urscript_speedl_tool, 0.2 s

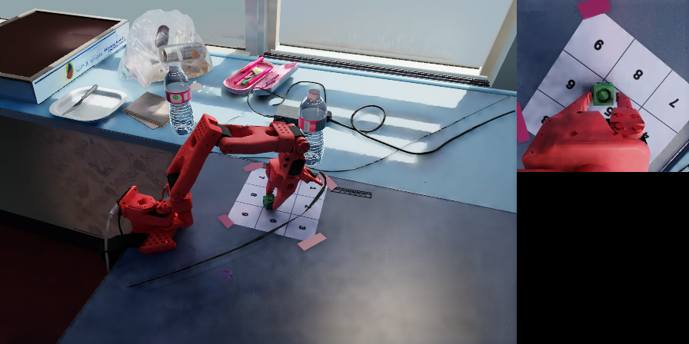R 36 511 515, -21 97 -8, -33 0 94, 28. Camera 529, 1 65 76, 100 -1 0

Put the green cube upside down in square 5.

speedl(in_tool([-0.001, -0.002, -0.004, 0.01, 0.01, -0.03]), a=5)
rq_move(238)
